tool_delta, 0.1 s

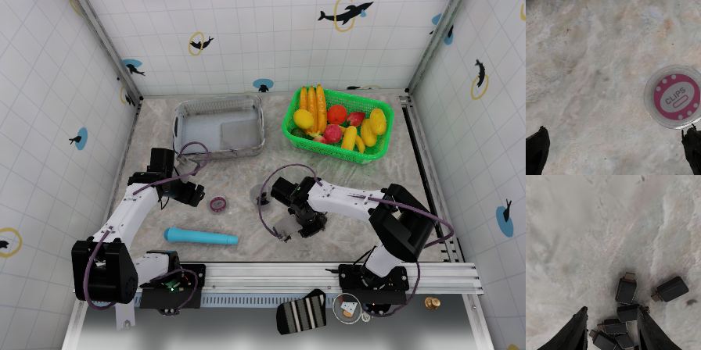R 83 928 318, 5 100 -3, -46 5 88, 33. L -286 873 436, 17 91 36, 91 0 -42, 92. Camera 971, -5 87 49, 100 5 0

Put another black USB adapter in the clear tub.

R501510499495502502501 L500500500500500500501
